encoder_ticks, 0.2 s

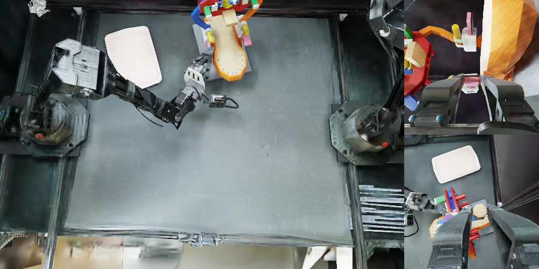R joints -50 20 -47 33 84 -41, 322 -36 378, 1 70 -71, 100 -2 -1, 17. L joints 3 33 26 119 76 -62, 210 1 110, 87 -50 3, 4 2 -100, 22. Camera -284 22 937, 28 0 -96, 2 -100 1
1479,2272,1517,2423,3001,1580,17,2076,2422,2341,3398,2912,1344,22

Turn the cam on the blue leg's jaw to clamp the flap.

1479,2272,1517,2423,3001,1580,0,2077,2387,2346,3360,2848,1436,0
